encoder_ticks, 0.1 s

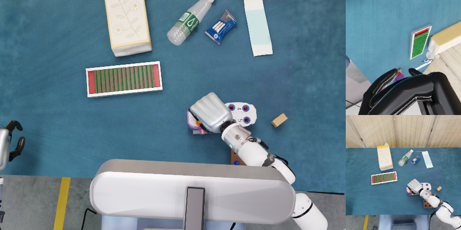R joints 17 -112 69 -107 -147 -36 3, 381 -73 114, -29 38 -88, 78 62 1, 13, tips -20 105 107, -41 117 136, -43 79 92, -54 79 74, -68 84 61. L joints -11 -69 8 -91 79 95 7, 320 420 187, 42 -61 -67, 88 9 47, 17, tips 28 98 114, 53 115 133, 49 78 87, 63 78 74, 72 83 55. Camera 209 1 1117, 19 1 -98, 3 -100 0
2236,768,2830,827,371,1643,2087,13,-20,105,107,-41,117,136,-43,79,92,-54,79,74,-68,84,61,1921,1261,2145,1018,2944,3128,2132,17,28,98,114,53,115,133,49,78,87,63,78,74,72,83,55

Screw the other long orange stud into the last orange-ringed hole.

2174,619,2846,768,166,1529,2143,10,-20,105,107,-41,117,136,-43,79,92,-54,79,74,-68,84,61,1921,1261,2145,1018,2944,3128,2132,18,28,98,114,53,114,133,49,78,87,63,78,74,72,83,55
